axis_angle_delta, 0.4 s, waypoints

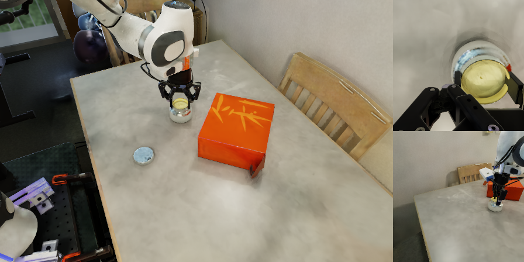R 562 217 56, -2 0 -100, 87 -50 -2, 57. Camera 310 -411 673, 30 59 -75, 89 -45 0

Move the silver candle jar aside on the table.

position: 0.7 0.2 0.0; rotation: -0.19 -0.98 -0.02 0.9; gripper: 1.8
